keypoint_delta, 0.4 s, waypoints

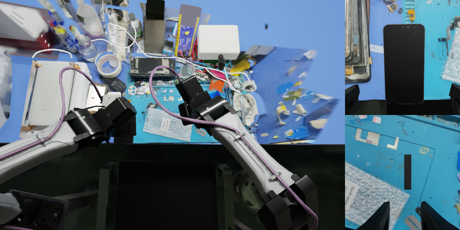R 67 737 215, -8 95 32, 96 -1 27, 31. L -180 727 171, 2 94 34, 100 -2 0, 90. Camera 818, 0 97 26, 100 0 0

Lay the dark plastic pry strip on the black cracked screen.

R497502500498500498497501500 L499507497493503499492497499
